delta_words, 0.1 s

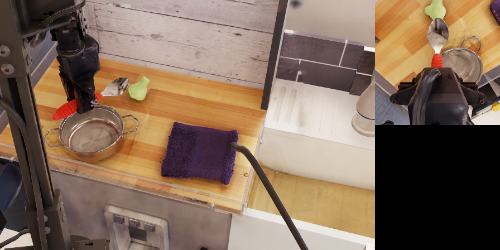R -163 532 524, 0 100 -3, 60 -3 -80, 21. Camera 587, 0 75 66, 100 0 0

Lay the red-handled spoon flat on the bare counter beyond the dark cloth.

R right 65 up 2 tipaway 1 cw 22 close 21
